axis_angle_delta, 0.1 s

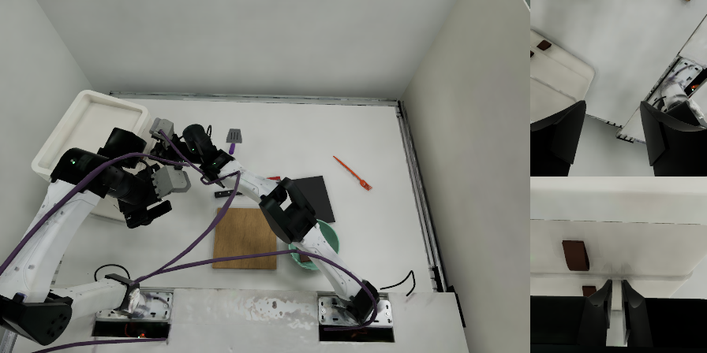R 407 292 154, 20 97 -13, 98 -20 2, 9. L 198 244 242, 16 -21 -96, -91 -40 -6, 66. Camera -89 -42 963, 47 0 -88, 3 -100 2

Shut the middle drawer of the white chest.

right position: -0.5 1.5 -1.5; rotation: -0.78 0.28 -0.55 1.0; gripper: 0.9
left gripper: 6.7
